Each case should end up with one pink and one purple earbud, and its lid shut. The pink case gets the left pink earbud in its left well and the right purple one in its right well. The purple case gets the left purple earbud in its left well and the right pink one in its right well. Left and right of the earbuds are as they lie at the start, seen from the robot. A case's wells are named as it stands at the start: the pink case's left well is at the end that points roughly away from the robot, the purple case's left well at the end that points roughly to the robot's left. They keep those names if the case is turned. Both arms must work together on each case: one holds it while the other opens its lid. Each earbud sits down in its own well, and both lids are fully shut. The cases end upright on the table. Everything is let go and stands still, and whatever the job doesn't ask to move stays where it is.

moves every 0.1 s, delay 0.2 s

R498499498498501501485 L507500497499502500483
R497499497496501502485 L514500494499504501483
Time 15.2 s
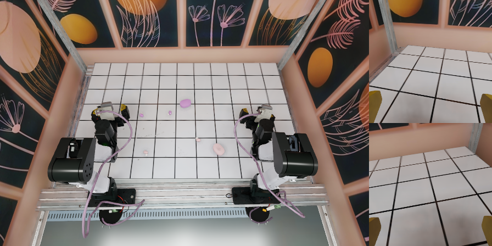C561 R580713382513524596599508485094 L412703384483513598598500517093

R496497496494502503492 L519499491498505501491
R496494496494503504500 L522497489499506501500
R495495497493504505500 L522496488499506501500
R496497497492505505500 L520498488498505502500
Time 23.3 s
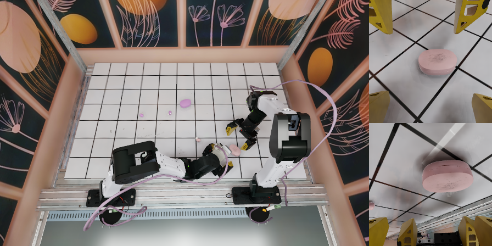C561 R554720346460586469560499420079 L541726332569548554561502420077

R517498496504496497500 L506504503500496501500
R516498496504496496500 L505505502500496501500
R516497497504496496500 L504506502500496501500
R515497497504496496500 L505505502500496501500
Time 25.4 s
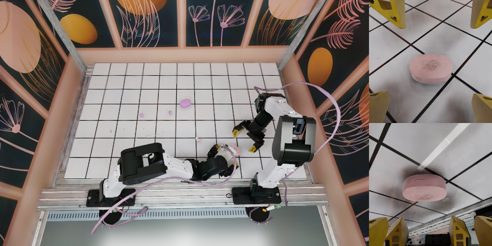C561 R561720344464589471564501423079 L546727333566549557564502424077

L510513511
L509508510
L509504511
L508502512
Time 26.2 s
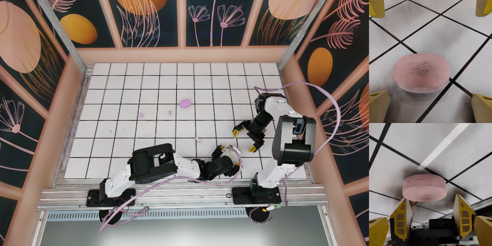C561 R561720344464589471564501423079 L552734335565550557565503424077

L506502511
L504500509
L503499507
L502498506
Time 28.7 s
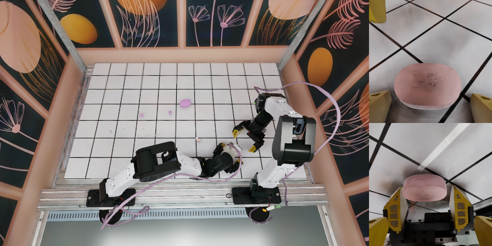C561 R561720344464589470564501423079 L554736339566548558565502424071

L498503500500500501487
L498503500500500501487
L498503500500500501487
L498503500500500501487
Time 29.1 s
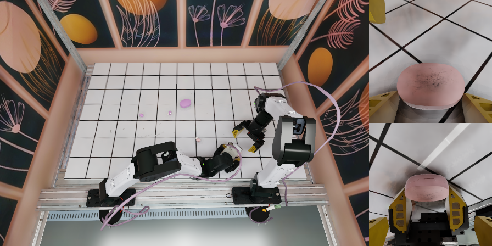C561 R561720344464589470564501423079 L554736339566548558565502424057

L498503500500500501494
L498502500500500501494
R494509499501499499500 L498502500500500501494
R490517498 L498503500500500501504
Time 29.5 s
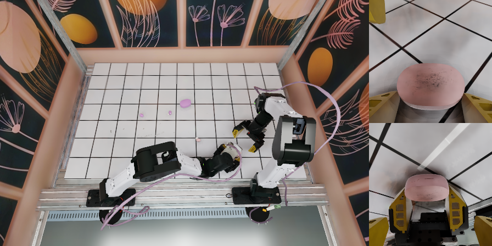C561 R561720344464589470564501423079 L554736339566548558565502424057

R488522497502499498500 L499502500
R488524499503500498500 L498502500
R490523503504501498500 L498502500
R493520506505501498500 L498502500
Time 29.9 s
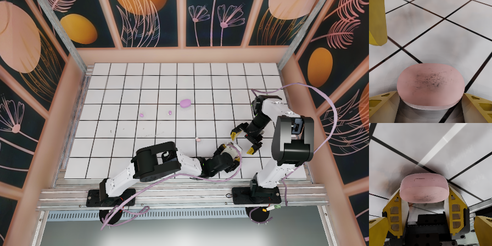C561 R558724341466588468566498425079 L554736339566548558565502424057

R493519506504501498500 L498502500
R495516505504501498500 L498502500
R495516503503501499500 L499502500
R496516502503502499500 L499502500
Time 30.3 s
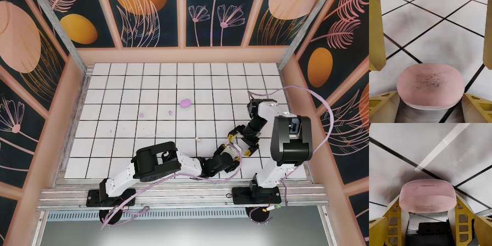C561 R556727341467589469567499425079 L554736339566548558565502424057

R495516502 L499502500
R495515502 L499502500
R496512503 L499502500
R497511504 L499502500
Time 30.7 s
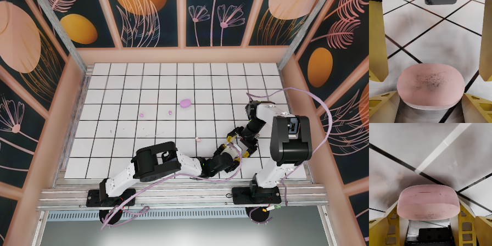C561 R556729341467590470566499425079 L554736339566548558565502424057

R498509504 L499502500
R498509503 L499502500
R498508502 L499502500
R498509502 L499502500
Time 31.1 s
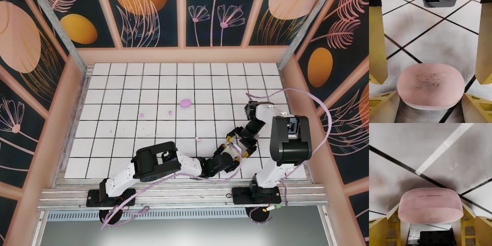C561 R555730341467590471566500425079 L554736339566548558565502424057

R498507502 L499502500
R499504503 L499502500
R499502502 L499502500
L499502500
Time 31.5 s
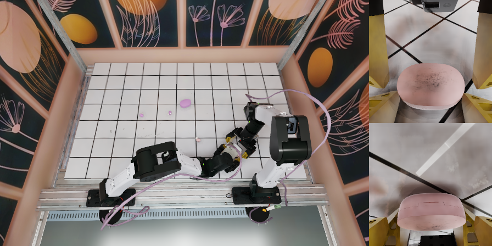C561 R555732341468590472565500424079 L554736339566548558565502424057

L499502500
L499502500
L499502500
R500499499499500501495 L499502500
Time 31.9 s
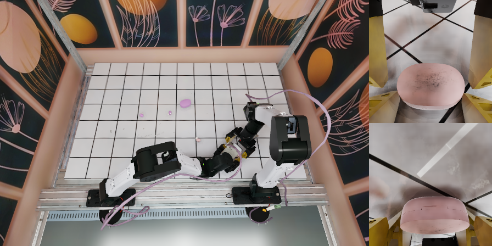C561 R555732342468591473565501424079 L554736339566548558565502424057

R500499499499500501495 L499502500
R500499499499500500495
R500499500499500500495
R500499500499500500495
R500499500499499500495 L499502500
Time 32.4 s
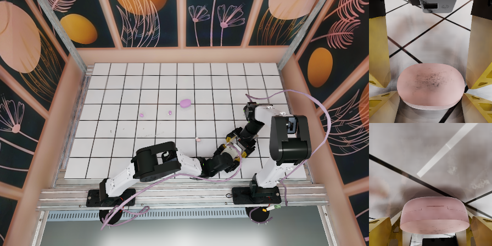C561 R555732342468591473565500424072 L554736339566548558565502424057

R500498500500500501495
R500498500500500501495
R500498500500500501495
R500498500500499500495
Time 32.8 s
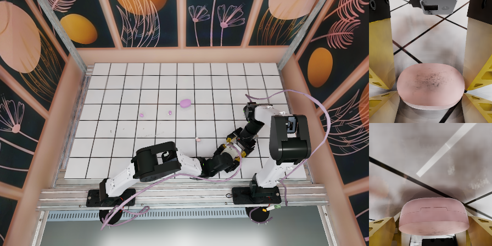C561 R555733342468590472565500424065 L554736339566548558565502424057

R500498500500500500495
R500498500500500500495
R500498501500500500495 L499501499
R500498501500500501495 L499502499
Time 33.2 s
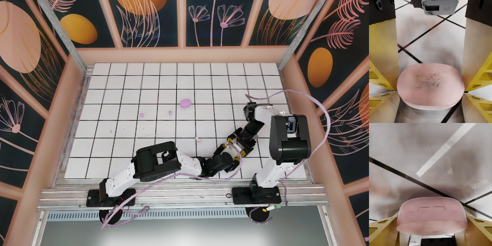C561 R555733341468590472565500424060 L554736340566548558565502424057

R500498501500500500495 L499502499
R500497501499500502509 L499502499
R500495502497500504500 L499501499
R501494502496500506500 L499502498
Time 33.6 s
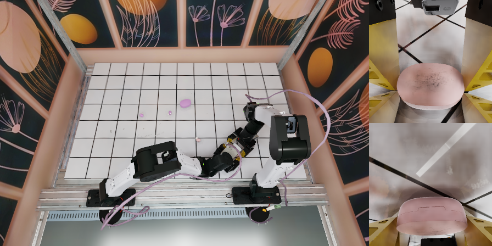C561 R555732342468590472565500424060 L554735340566548558565502424057

R501494501495499507500 L499502497
R502494500495500507500 L499503496
R503494501495500507500 L499503497
R503494502495500507500 L498504497
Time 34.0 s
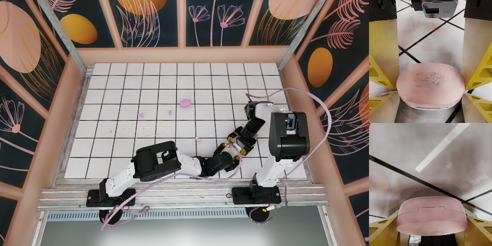C561 R555731342464587467566499425060 L554735340566547558566502424057

R504494503495500507500 L498504498
R505495503496500507500 L498504498
R506496504496500507500 L498503499
R507497505496500506500 L498503499
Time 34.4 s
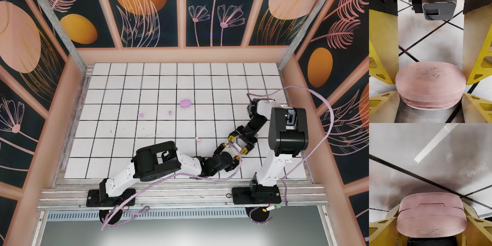C561 R556730343458583462566499425060 L554735340566547558566502424057

R507498506496500506500 L499502500
R508499506497500505500
R509500506497500505500
R509501505497500505500
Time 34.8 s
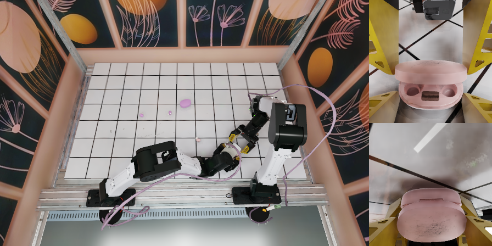C561 R557729344452576457566499425060 L554736340566548558566502424057

R508503505496500506500
R509503505498500504500
R509504506
R509504505
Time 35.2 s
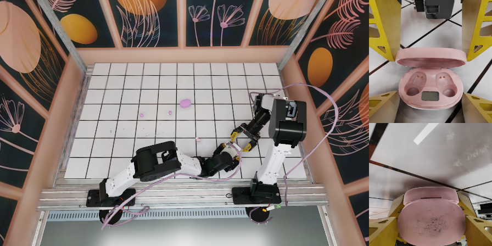C561 R558728345447571453566500425060 L554736340566548558566502425057

R507504504
R506505503
R505505502
R505505502
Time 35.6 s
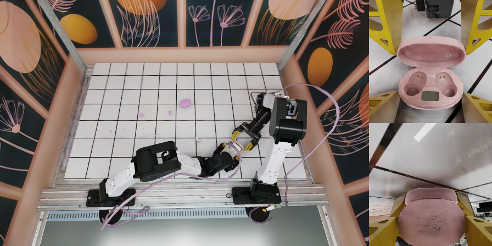C561 R559728346446571454566501425060 L554736340566548558566502425057

R505505502
R505505502
R504504502
R504504502
R503504502
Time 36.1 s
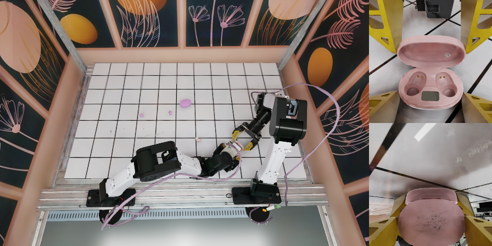C561 R560728346446570454565501424060 L554736340566548558566502425057

R503504501
R502504501
R500502499
R498500497
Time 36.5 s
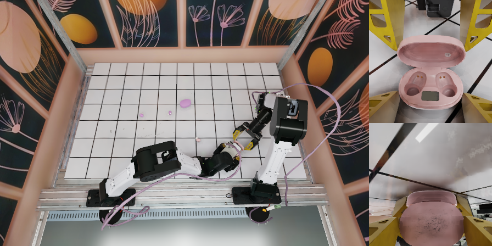C561 R561729347446571455565502424059 L554736340566548558566502425057

R497498497
R496498497
R497498497
R498498497
R498498497
R499499497
R499499497498500500520
R499499497498500500520
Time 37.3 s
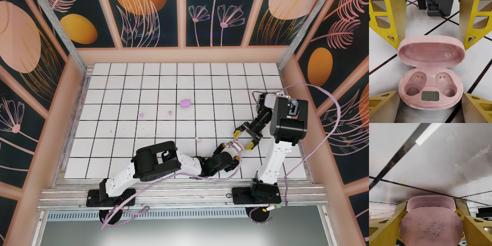C561 R561730348447572455566501425059 L554736340566548558566502425057

R499499497498500500511
R499499497
R499499497
R499499497
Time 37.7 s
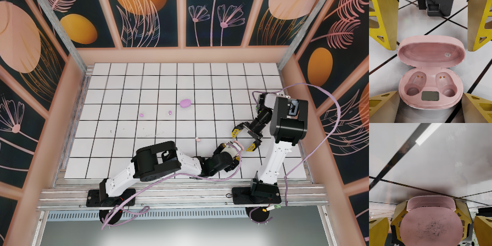C561 R561730348447572455566501425078 L554736340566548558566502425057

R502491500 L500500500500500500519
R505484503 L500500500500500500519
R508479506 L493488493500500500512
R510478508 L486477486
R509480506 L481469481
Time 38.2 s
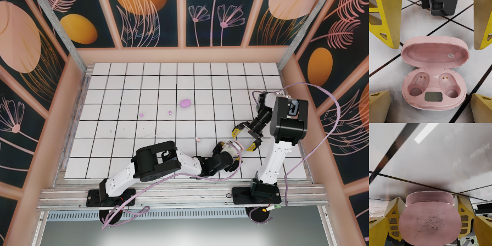C561 R561727348447571454566500425078 L553735341565548559567502425075

R514479508502500497500 L478464489499501502500
R519478512505500494500 L481461501499502502500
R523477515508500492500 L481457512498501502500
R524476516510500490500 L483453516498502501500
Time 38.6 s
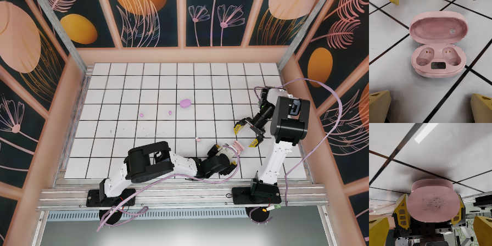C561 R564722351448572454566500425078 L544735336558559556564508424075

R529477518511500488500 L481451526499501501495
R532478521513500487500 L480451531499502500495
R536479524514501486500 L480452533499502501490
R529482518511501488500 L491454526501503497490
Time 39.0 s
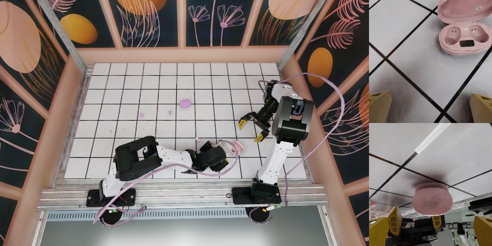C561 R571719357455580460567500426078 L533733341548571551562514422071

R528490518511501489500 L494454526501503496490
R529498519511501489500 L497451529502504496490
R533504524513501488500 L495447537502504496490
R529505524513501489500 L502445535504503493490
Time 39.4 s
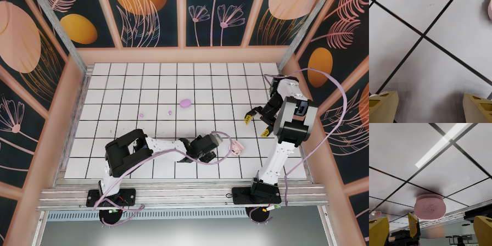C561 R577718360462585464567499426078 L522734346537581545558517421057

R522505523512501491495 L501447535504503494490
R515503520510501493495 L499450534504504496490
R513501518510501495490 L494452539504504498492
R512501518509501495490 L498454536505503495495
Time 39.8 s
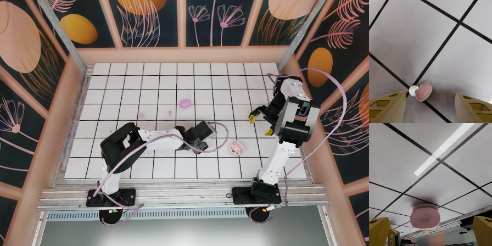C561 R582719362467588467567497425074 L513731354527588538554519418040

R511501517509501496490 L496459537505503497500
R511501517509501496490 L494463537504505499500
R509501515508501496490 L491465543504505501500
R507500511506501497490 L495471538505503499500
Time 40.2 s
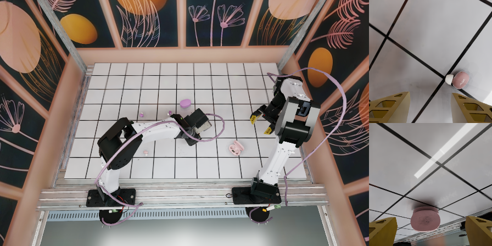C561 R583719364468590470566498425059 L505727362519592534551520416036

R504499507504501498490 L492480536504504502500
R502498503502501499490 L490484536502504504500
R501497501501501500490 L487483543503505505500
R500497500500500500490 L491481540505503502500
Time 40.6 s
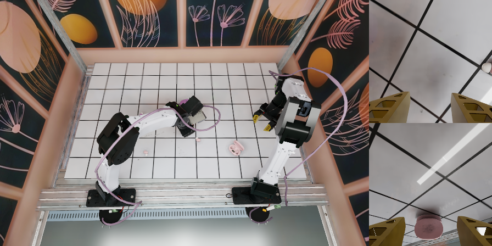C561 R585720366470592474566500425045 L498725369510595529546521414036

R499497500500500500490 L488483539505503503500
R499498499500500500490 L487485540504504505500
R499498498500500500490 L486487546505504507500
R498498498500500500490 L487487542506502505500
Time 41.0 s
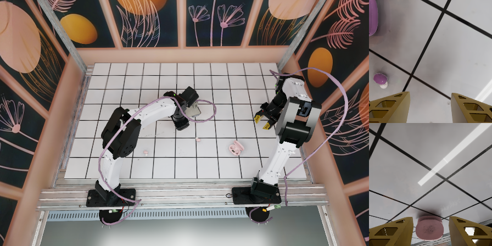C561 R585719367470592475566501425030 L491726377502597523541520411036

R498498498500500500490 L487490538506502504500
R499499498500500500490 L491491533507502503500
R499499498500500500491 L495492534508502501500
R498499498500500500493 L496491534509501501500
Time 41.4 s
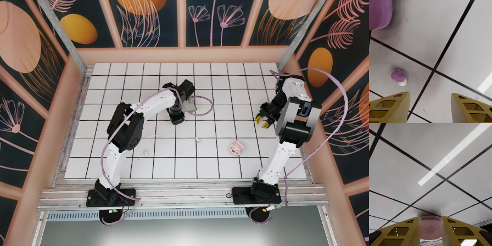C561 R585719367470592475566501425015 L484727384493598518537519409036

R498499498499500500495 L498490533510501500500
R499500497499500500495 L501488532511500499500
R499501497 L502488531511500498500
R499501497 L502488531511500498500
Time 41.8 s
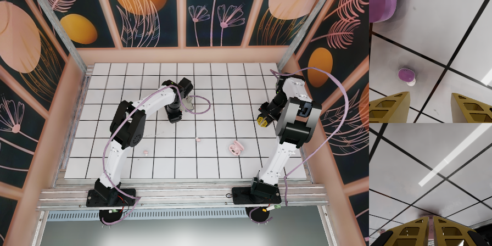C561 R585719367471593476565501424000 L481730386488598516534519408036

R499501498 L502489532511499498500
L501489532511499498500
L503488530511499497500
L505486527511499496500
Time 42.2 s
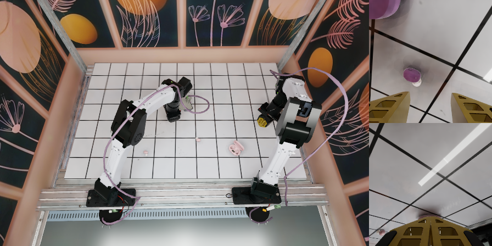C561 R585719366471592475565500424000 L479731388486598515533519407036

L506485525512499496500
L508485525512499496500
L508485525512499495500
L508485525512499495500
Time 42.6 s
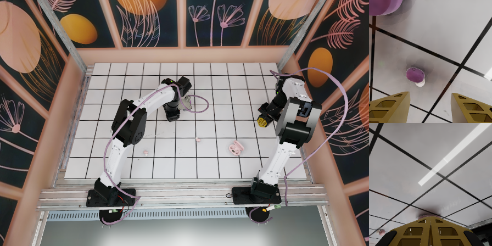C561 R585719366471592475565500424000 L478731389485598515532519407036

L508486524511499495500
L508487522510499495500
L508490518509499495500
L506494511506500497500
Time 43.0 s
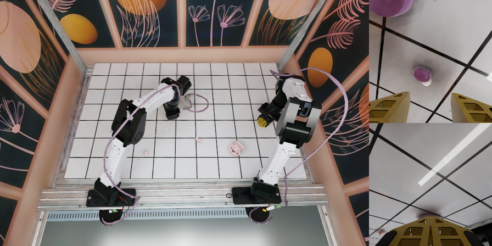C561 R585719366471592475565500424000 L478730391485597518533522408036

L504495506504500498500
L502496502
L501497500
L501497498
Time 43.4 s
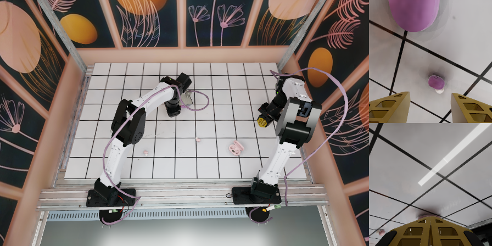C561 R585719366471592475565500424000 L480729395488596524534527410036

L500497497
L500497497
L500497497
L500498497
L500498497
L499499497
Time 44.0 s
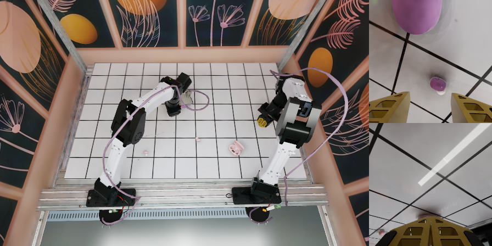C561 R585719366471592475565500424000 L480728396488596524534527410036

L499500498
L499501498
L500502499
L499502499
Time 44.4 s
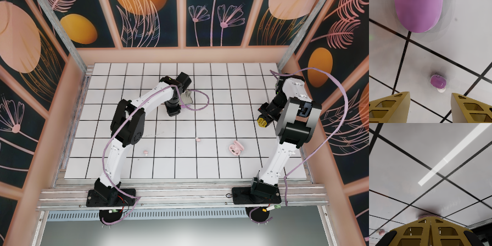C561 R585719366471592475565500424000 L480728395489596525534527410036

L499502499
L499502499
hold
L499509498499499500500
L499514497
L499517497499498500500
L501515501
L502512505502498498500
L502512506502498498500
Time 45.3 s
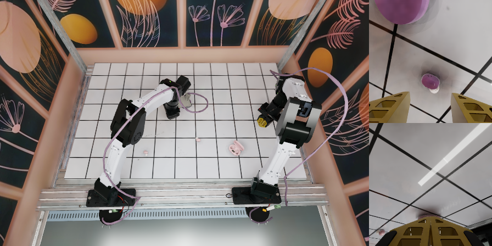C561 R585719366471592475565500424000 L479732393487597522534525409036

L502512506
L502512506
L502513505
L500514504
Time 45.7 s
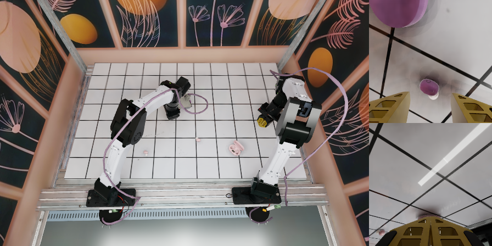C561 R585719366471592475565500424000 L479733394488596524534526410036

L500514504
L500514504
L499514503
L499514503
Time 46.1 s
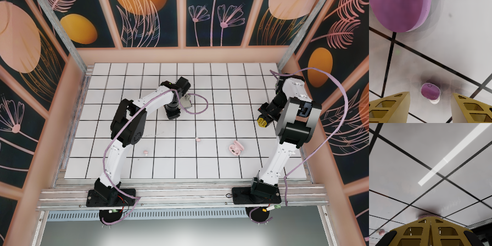C561 R585719366471592475565500424000 L479734394488596524534527410036

L498514502
L498514502
L498513502
L498513501
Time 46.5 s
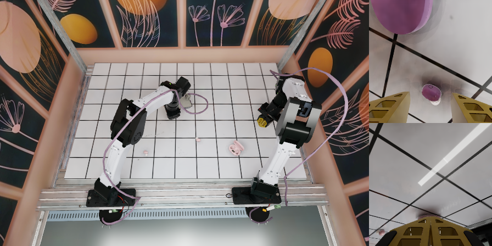C561 R585719366471592475565500424000 L480734395489596525534527410036

L498513500
L498511499
L499507499
hold
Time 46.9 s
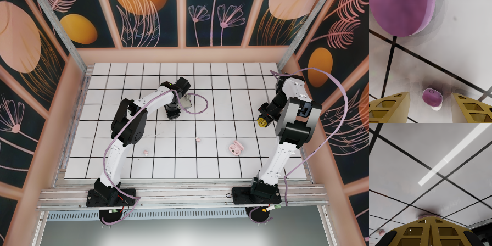C561 R585719366471592475565500424000 L479736395488596524535527410036

hold
hold
L500501500499500500495
L500501500499500500495
L500500500499500500494
